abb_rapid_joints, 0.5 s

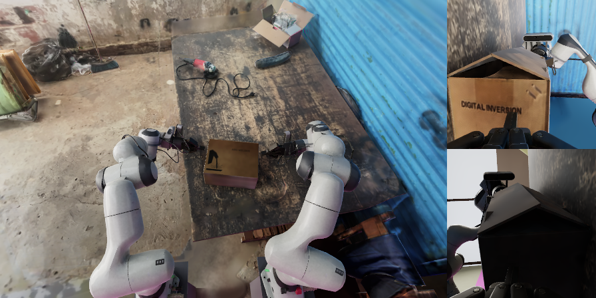R joints -25 60 -1 -81 63 77 -54, 594 -275 99, -6 99 -13, -2 -13 -99, 0. L joints 11 65 -9 -71 -64 87 46, 647 67 97, -21 -97 -13, -1 -13 99, 0. Camera -99 -1 1202, 55 -4 -83, -6 -100 1
T_ROB_R: MoveAbsJ [-25.2,60.2,-1.1,-80.5,62.5,77.0,-54.1], vmax, fine, tool0;
T_ROB_R: g_MoveTo 0.2;
T_ROB_L: MoveAbsJ [11.4,65.2,-8.8,-70.9,-64.2,86.9,45.7], vmax, fine, tool0;
T_ROB_L: g_MoveTo 0.0;

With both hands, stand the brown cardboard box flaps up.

T_ROB_R: MoveAbsJ [-25.4,60.4,-0.8,-80.4,62.8,77.0,-54.1], vmax, fine, tool0;
T_ROB_R: g_MoveTo 0.4;
T_ROB_L: MoveAbsJ [11.6,65.6,-9.2,-70.7,-64.4,86.9,45.8], vmax, fine, tool0;
